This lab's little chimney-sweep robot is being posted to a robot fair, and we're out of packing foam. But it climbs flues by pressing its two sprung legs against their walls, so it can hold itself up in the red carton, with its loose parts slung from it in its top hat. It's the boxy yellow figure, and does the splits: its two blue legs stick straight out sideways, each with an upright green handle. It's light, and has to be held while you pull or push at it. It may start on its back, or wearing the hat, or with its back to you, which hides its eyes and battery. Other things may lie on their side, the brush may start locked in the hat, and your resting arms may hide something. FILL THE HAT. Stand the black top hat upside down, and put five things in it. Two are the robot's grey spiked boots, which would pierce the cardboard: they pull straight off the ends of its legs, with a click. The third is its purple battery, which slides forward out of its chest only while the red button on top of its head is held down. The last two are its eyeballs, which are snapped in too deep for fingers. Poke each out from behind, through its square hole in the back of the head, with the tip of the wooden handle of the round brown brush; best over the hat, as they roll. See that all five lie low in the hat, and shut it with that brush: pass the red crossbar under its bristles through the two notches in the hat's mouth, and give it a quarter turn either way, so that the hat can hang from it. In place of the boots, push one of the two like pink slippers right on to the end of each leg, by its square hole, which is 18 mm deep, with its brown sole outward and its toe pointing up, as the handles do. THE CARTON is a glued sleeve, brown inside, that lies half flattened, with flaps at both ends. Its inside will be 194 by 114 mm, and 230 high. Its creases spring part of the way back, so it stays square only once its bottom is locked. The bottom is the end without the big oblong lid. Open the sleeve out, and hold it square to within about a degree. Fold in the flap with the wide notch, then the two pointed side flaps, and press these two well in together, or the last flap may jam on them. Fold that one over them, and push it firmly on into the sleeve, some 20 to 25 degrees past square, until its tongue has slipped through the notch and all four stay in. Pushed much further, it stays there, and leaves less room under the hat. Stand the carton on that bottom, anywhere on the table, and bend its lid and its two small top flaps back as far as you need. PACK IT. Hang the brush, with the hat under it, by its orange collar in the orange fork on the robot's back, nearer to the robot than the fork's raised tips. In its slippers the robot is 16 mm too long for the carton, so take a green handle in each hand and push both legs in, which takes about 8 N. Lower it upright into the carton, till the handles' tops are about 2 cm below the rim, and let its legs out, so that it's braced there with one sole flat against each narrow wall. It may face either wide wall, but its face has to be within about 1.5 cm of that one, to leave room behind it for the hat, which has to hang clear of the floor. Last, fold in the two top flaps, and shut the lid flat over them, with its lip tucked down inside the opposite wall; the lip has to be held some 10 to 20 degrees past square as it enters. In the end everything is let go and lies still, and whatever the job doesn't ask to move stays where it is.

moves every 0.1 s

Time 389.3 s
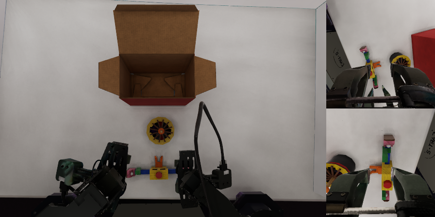C586 R514687216483599501498498600036 L475665223506599509480510402039

R510512492496501496500 L510528474494482492500
R510511492497501496500 L507519483496488495500
R510511493497501496500 L507520488498491496500
R510512492496500495500 L507527489497490496500
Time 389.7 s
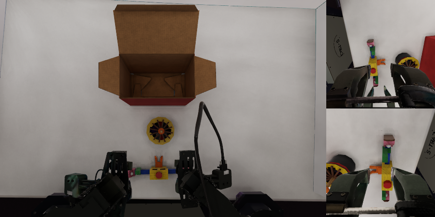C586 R514687216483599502498498600036 L478673217511599505497505400039

R510511492496500496500 L508534490498493497500
R510511492497500496500 L508533494498495498500
R510511493497501496500 L506526497
R510511493496501496500 L504522499
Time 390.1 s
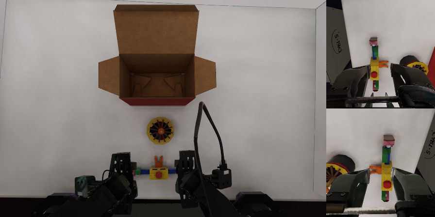C586 R514687215483599501498498600036 L480683214513599503502503400039

R510511493497501496500 L504519500
R510511492496501496500 L504517500
R510511493497501496500 L503513500
R510511492497501495500 L502511500
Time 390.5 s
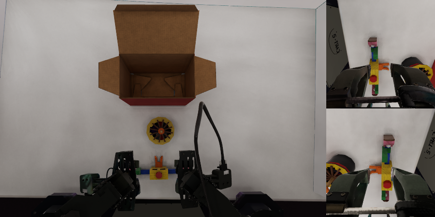C586 R514687216483599501498498600036 L481689215513599503502503400039

R510511492496501495500 L502509500
R510511492496501496500 L502509499
R510511493496501496500 L502509499
R510511493497501496500 L502508500
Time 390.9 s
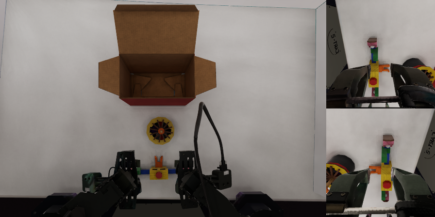C586 R514687215483599501498498600036 L482692215513599503502503400039

R510511493497501496500 L501506499
R509511494497501496500 L500504499
R509511493497501496500 L499502499
R509511493497500496500 L500502499
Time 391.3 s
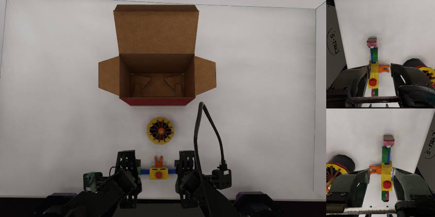C586 R514687215483599501498498600036 L482693215513599503502503400039

R510511493496501496500
R510511493496501496500
R510511493496501496500
R510511493497501496500
R510511493497501496500
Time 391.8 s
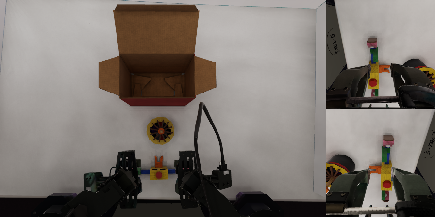C586 R514687215483599501498498600036 L482693215513599503502503400039

R510511493497501496500
R510511494497501496500
R510511493496501496500
R510511493496501496500
R511511493496501495500
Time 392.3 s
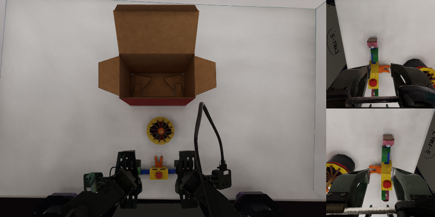C586 R514687215483599501498498600036 L482693215513599503503503400039

R510511494497501496500
R510511494497501496500
R510511493497501496500
R510511493497501496500
R510511493497501496500
R510511493496501496500
R510511493496501496500
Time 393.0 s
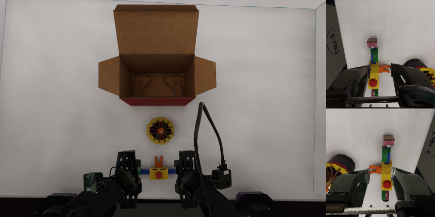C586 R514687215483599501498498600036 L482693215513599503503503400039

R510511493496501496500
R510511494497501496500
R510511493497500496500
R511511494497501495500
R510511493497501495500
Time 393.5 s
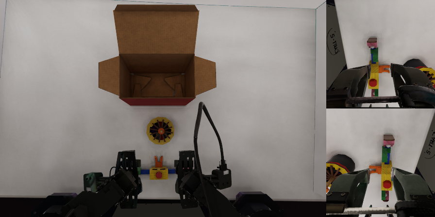C586 R514687215483599502498498600036 L482693215513599503503503400039

R510511493496501496500
R509511493496501496500
R509511493497501496500
R510511494497501496500
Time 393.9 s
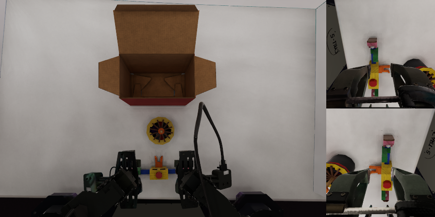C586 R514687215483599501498498600036 L482693215513599503503503400039

R510511493496501496500
R510518492496501496500 L500507499
R509525492497501496500 L501513498
R510529492497501496500 L501518498
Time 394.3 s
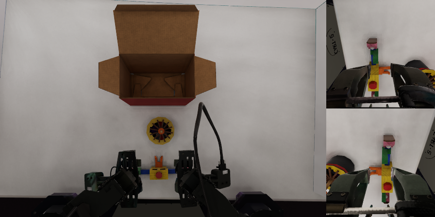C586 R514690215483599502498498600036 L482696214513599504503503400039

R510528491496500495500 L501517499
R511526491496500495500 L500514499
R511520491496501496500 L500509500
R511519491496501496500 L500507500
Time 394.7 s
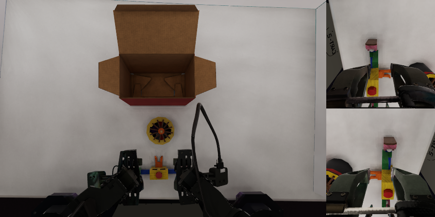C586 R514694215483599501498498600036 L483700215514599504504503400039

R512519491496500496500 L500507500
R512519492497501496500 L500508500
R512519491497501495500 L499508500
R512519492496501495500 L499509501
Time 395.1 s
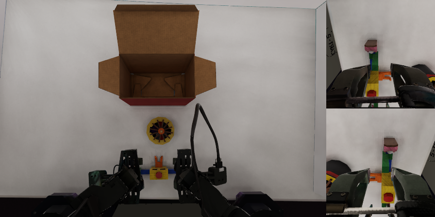C586 R514697216483599502498498600036 L483702214514599504503503400039

R512517491496501495500 L499507500
R512514491496501496500 L499504500
R512512491497501496500
R513512491496501496500
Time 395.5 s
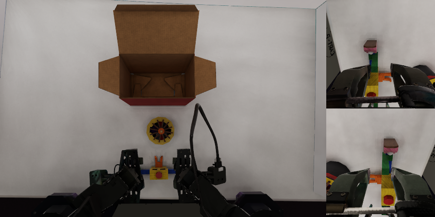C586 R514698216483599502498498600036 L483703215514599504503503400039

R512512491496501496500
R512511491496501496500
R513511491497501495500
R513511491497501495500
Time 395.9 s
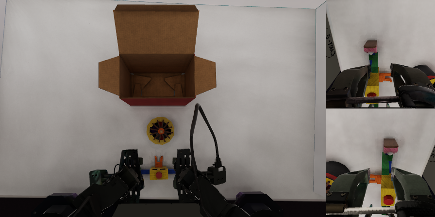C586 R514698216483599502498498600036 L483704214514599504503503400039

R512511491496501495500
R512510491496500496500
R512511491496501496500
R512510491497501496500
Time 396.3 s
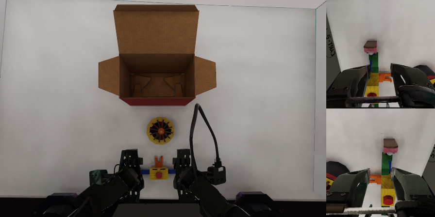C586 R514698215483599501498498600036 L483704214514599504502503400039

R512510492497501496500
R512511491496501496500
R512511492496501496500
R512511491496501496500
R512510492497501496500
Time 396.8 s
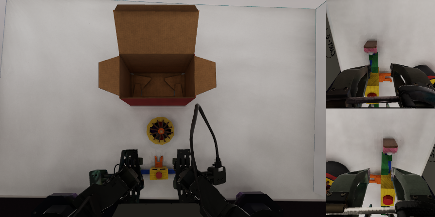C586 R513698215483599501498498600036 L483704214514599504502503400039

R512510492497501496500
R513511492497501495500
R512511492496501495500
R512510492496501496500
R512510492496501496500
